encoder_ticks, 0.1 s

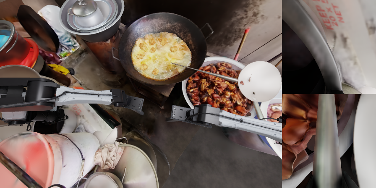R joints -94 166 122 -51 -41 -99, 78 -671 96, 65 3 -76, 5 -100 0, 31. L joints 116 132 96 -52 -1 81, -195 586 222, -3 3 -100, 58 -82 -4, 5. Camera -84 4 798, 26 19 -95, 24 -96 -12
978,3936,3431,1464,1586,921,31,3369,3548,3142,1455,2038,2967,5

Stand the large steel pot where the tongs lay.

974,3879,3409,1444,1546,905,0,3357,3520,3138,1449,2036,2966,0
